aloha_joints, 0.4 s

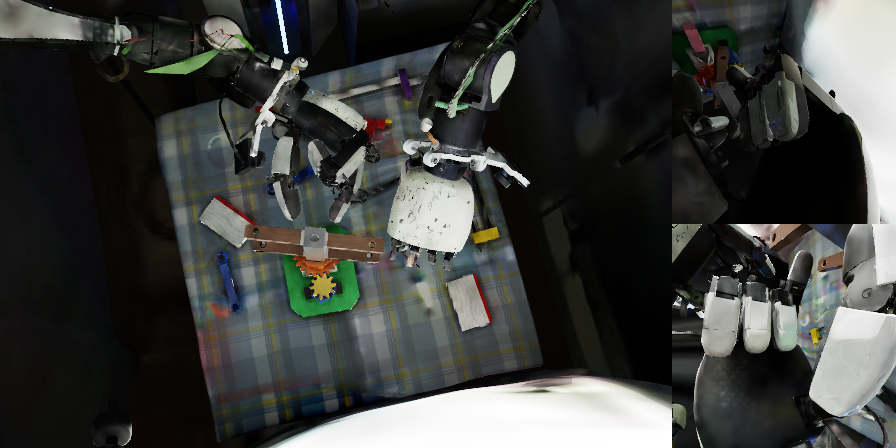R joints -24 -73 39 -121 -34 -34, 463 -30 181, 71 -23 -66, -31 -95 -1, 35, tips 38 106 73, 40 46 78, 22 77 8, 37 76 -6, 51 75 -20. L joints -3 -67 66 25 38 35, 494 86 174, -22 -49 -84, 95 -29 -9, 25, tips 45 -95 68, 42 -42 69, 27 -70 9, 41 -69 -5, 55 -66 -17. Camera 666 -52 1104, -19 5 -98, 23 97 0
[-0.052, -1.170, 1.149, 0.435, 0.667, 0.615, 0.26, 0.045, -0.095, 0.068, 0.042, -0.042, 0.069, 0.027, -0.070, 0.009, 0.041, -0.069, -0.005, 0.055, -0.066, -0.017, -0.418, -1.270, 0.674, -2.109, -0.589, -0.591, 0.37, 0.038, 0.106, 0.073, 0.040, 0.046, 0.078, 0.022, 0.077, 0.008, 0.037, 0.076, -0.006, 0.051, 0.075, -0.020]

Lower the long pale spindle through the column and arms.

[0.056, -1.089, 1.069, 0.318, 0.570, 0.698, 0.34, 0.045, -0.095, 0.068, 0.042, -0.043, 0.069, 0.027, -0.070, 0.009, 0.041, -0.069, -0.005, 0.055, -0.066, -0.017, -0.229, -1.163, 0.575, -1.748, -0.593, -0.812, 0.45, 0.038, 0.106, 0.073, 0.040, 0.046, 0.078, 0.022, 0.077, 0.008, 0.037, 0.076, -0.006, 0.051, 0.075, -0.020]
